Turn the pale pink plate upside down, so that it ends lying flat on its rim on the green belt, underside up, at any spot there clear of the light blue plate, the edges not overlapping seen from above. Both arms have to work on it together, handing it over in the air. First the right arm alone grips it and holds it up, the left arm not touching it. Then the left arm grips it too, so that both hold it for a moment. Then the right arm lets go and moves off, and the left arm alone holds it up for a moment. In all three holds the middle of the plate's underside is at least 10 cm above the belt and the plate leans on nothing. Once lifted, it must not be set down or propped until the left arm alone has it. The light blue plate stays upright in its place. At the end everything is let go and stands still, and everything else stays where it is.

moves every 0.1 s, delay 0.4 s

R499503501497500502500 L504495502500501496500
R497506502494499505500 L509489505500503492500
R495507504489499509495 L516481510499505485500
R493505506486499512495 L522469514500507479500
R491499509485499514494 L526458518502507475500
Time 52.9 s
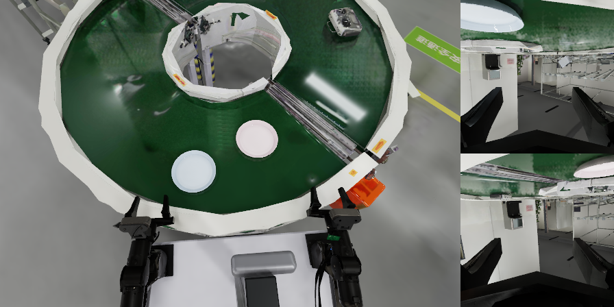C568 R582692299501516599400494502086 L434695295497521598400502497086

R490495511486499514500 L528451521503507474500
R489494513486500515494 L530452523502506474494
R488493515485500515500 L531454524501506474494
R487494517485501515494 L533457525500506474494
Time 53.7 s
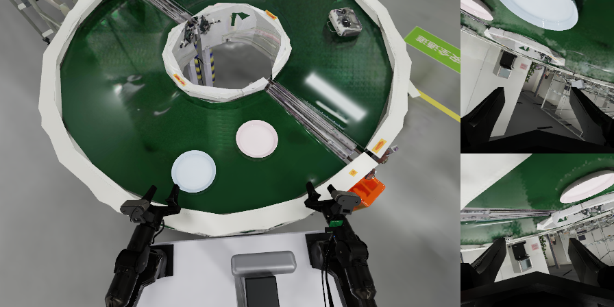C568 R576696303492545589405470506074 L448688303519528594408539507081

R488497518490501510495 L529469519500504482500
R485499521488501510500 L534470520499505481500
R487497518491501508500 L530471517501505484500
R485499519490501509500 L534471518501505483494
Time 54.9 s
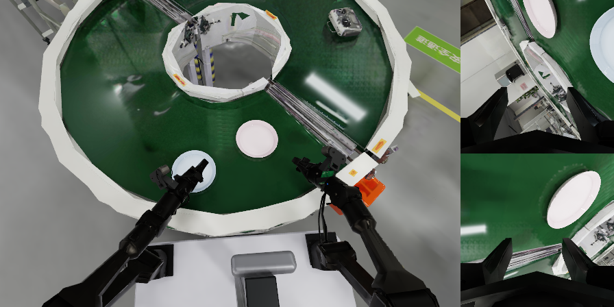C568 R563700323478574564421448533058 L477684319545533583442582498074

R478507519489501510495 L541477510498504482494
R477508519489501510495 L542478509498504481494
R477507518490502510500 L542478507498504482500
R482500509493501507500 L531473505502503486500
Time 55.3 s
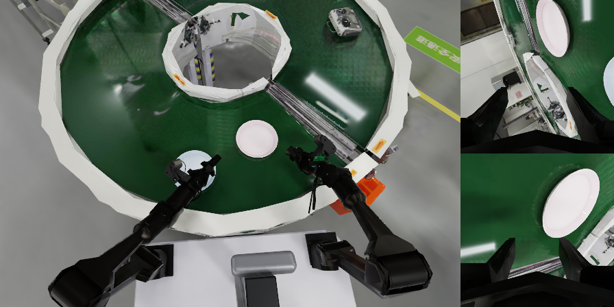C568 R558705332474579555427446543052 L489687323552535578454588491074

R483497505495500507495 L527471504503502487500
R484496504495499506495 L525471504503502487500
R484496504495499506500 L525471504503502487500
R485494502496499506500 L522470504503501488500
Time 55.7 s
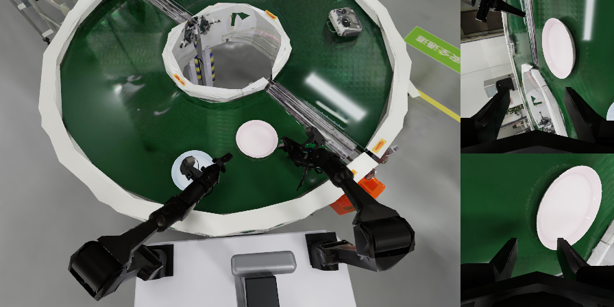C568 R552712340470583546434447553047 L500692325557536574465592482068

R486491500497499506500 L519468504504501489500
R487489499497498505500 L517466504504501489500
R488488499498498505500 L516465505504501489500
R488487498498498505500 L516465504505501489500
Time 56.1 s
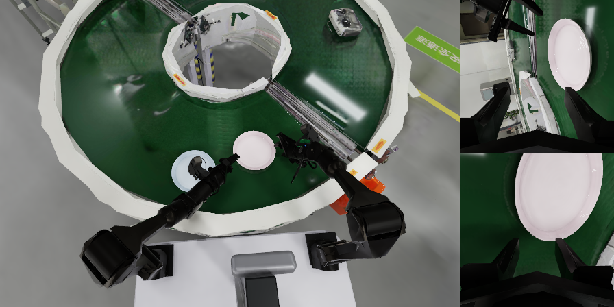C568 R549716343468585542437448558043 L506695325561536571470593479068

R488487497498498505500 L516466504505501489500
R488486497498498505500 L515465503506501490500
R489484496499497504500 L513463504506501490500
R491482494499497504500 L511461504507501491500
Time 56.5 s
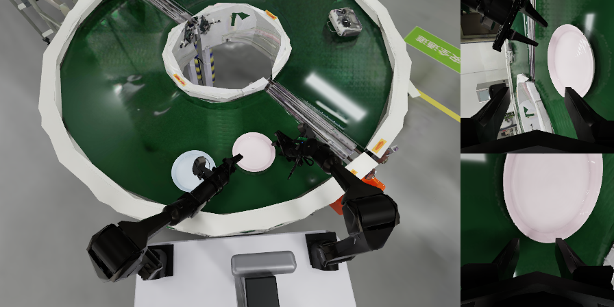C568 R548718345467586540439449561043 L509697325562536570473593475068

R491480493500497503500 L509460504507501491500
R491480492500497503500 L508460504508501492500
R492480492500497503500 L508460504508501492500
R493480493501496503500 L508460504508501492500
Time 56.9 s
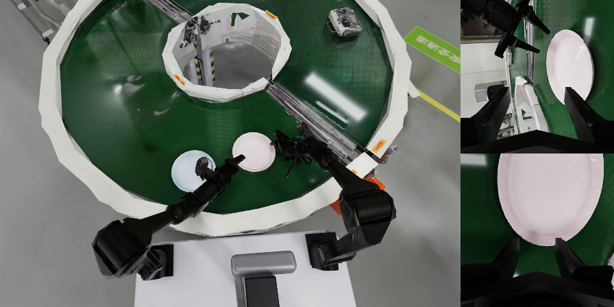C568 R547720346466586538440449562043 L511698325563536569475593474068

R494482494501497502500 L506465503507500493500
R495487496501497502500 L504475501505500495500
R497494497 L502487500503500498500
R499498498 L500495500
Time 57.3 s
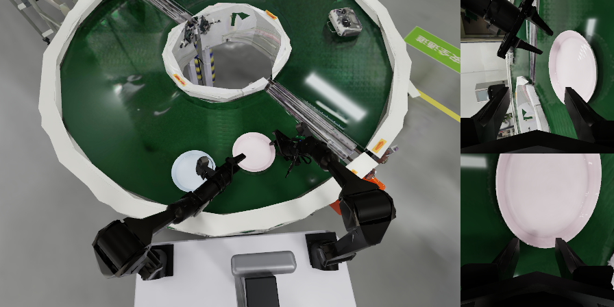C568 R546719346465586537441449563043 L512696326564534569477594475068

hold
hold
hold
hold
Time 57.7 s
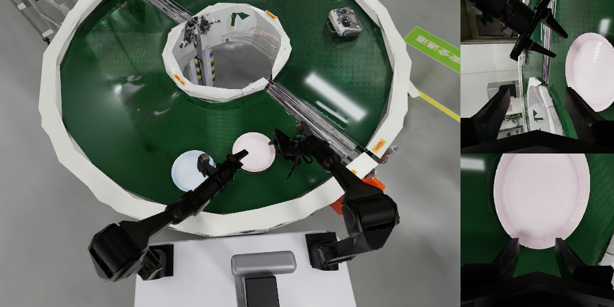C568 R544715345463585537440447560043 L513689326566527570481596480068

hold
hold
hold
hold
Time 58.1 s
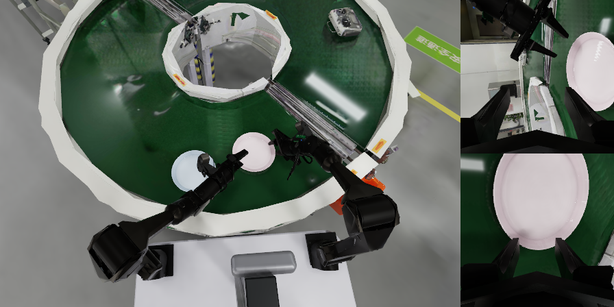C568 R544715345462585537440447560043 L513688326566527571481596481068

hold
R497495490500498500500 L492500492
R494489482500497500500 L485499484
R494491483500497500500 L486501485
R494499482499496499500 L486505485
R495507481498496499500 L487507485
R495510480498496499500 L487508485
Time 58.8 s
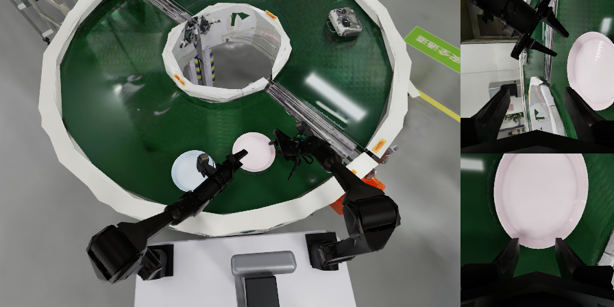C568 R544714344462585537440447560043 L512687325566526571482596481068

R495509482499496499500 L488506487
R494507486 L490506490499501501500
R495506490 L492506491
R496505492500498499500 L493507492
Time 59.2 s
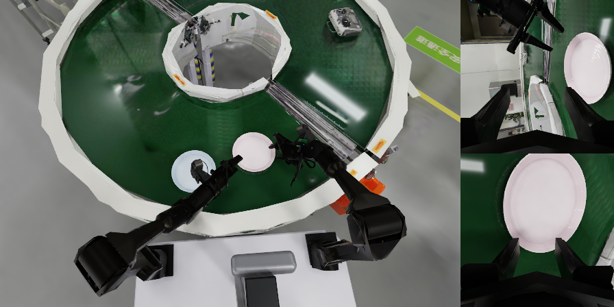C568 R544712338461585536438447558043 L508687320566526571482596481068

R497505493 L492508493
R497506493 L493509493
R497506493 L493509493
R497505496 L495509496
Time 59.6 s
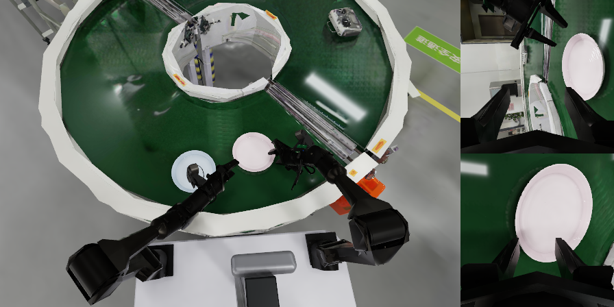C568 R542714333460585534436447557043 L505687316566526571482597481068

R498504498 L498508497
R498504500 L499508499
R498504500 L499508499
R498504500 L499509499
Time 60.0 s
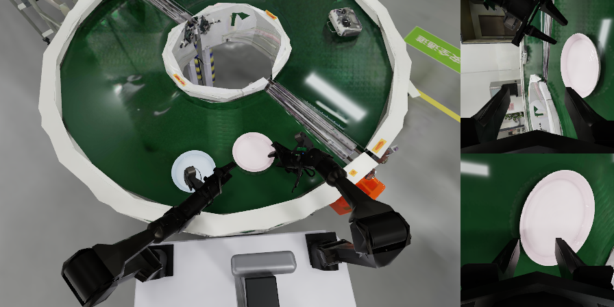C568 R542714331460585534436448556043 L503687314566526571482597481068

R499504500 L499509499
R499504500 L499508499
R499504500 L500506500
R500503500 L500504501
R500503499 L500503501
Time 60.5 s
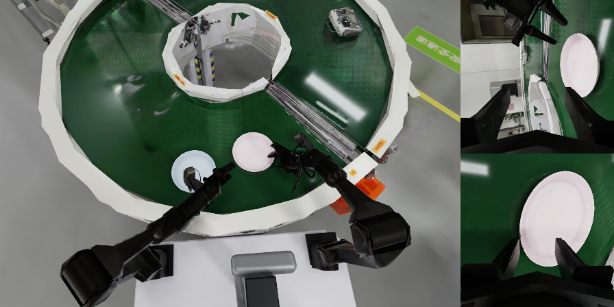C568 R542714331460585534436447556043 L503687314566526571482597481068

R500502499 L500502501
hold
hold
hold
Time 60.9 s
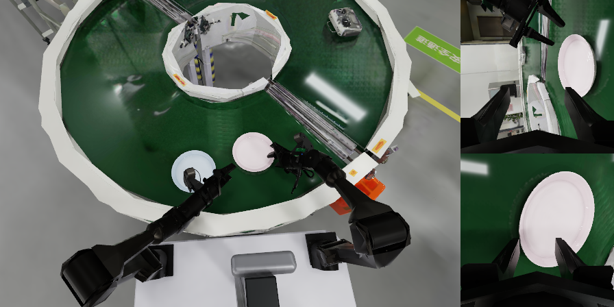C568 R542715331460585534435447555043 L503688313566527570481596480068

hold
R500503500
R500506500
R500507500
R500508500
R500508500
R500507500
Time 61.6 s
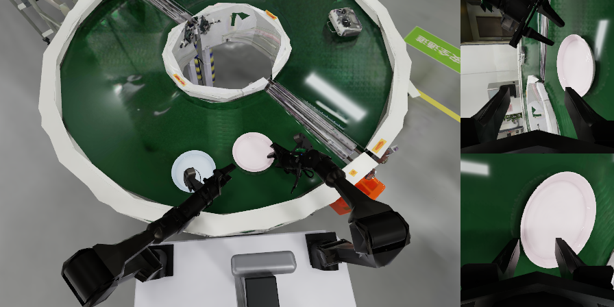C568 R542716331460585534435448556043 L503688314566527570481596480068

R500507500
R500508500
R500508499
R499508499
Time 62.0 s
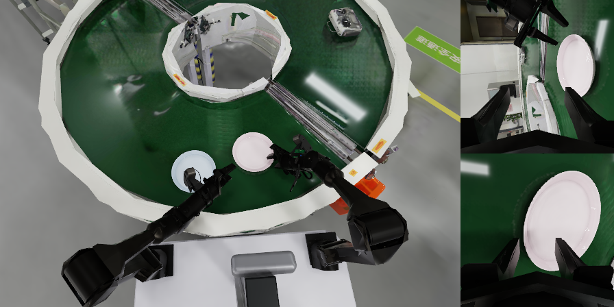C568 R542718331460585534436448556043 L503688314566527570481596480068

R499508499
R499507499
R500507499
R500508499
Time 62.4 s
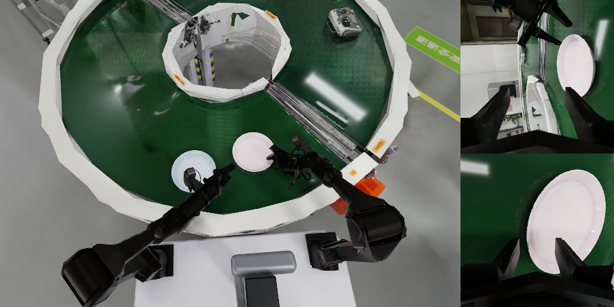C568 R542721331460585534436448556043 L503688314566527570481596480068

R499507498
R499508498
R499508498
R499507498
